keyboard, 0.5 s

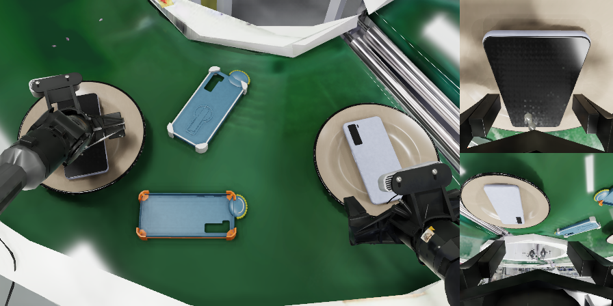R 240 679 237, -17 74 65, -96 1 -26, 83. L -241 809 401, -12 87 48, -97 -1 -24, 83. Camera 871, 3 91 41, 100 -3 0

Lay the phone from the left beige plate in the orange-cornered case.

-
